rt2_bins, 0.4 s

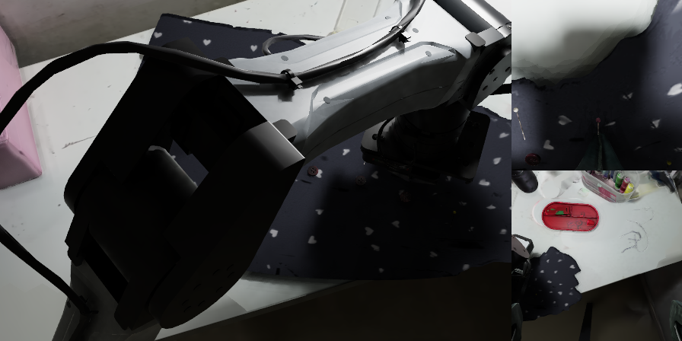R 279 -271 312, 47 1 -88, 3 -100 0, 98. L 276 -82 27, -1 2 -100, -32 -95 -1, 0. Camera -1 3 708, 38 10 -92, 3 -100 -9

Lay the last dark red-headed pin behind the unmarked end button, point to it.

0 128 128 128 128 128 128 0 128 127 131 128 128 128 200
